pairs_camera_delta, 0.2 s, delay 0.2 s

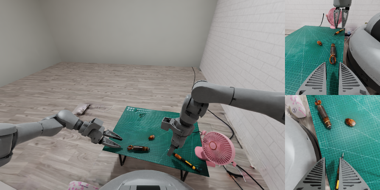R 156 311 644, -13 81 57, 49 -45 75, 41. L -143 290 704, 83 49 28, -4 54 -84, 40. Base. Camera 691, 1 -84 -54

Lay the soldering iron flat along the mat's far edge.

R: position x=+51 y=+7 z=-11 rotation rx=-0.2 ry=+7.7 rz=-0.9 grip=+2 | L: position x=+0 y=-1 z=+0 rotation rx=+0.1 ry=-0.1 rz=-0.1 grip=+1 | base forward=+0 left=+0 turn_left=+0.0
